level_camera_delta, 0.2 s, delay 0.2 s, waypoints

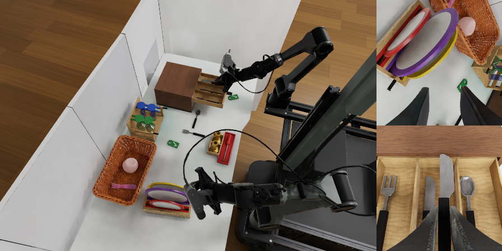R 141 947 826, -73 65 21, 28 0 96, 11. L 22 844 257, -58 74 33, -39 -61 69, 30. Camera 1107, 0 85 52, 100 0 0

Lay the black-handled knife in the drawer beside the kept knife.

R498523498499500500489 L500500500499500500501
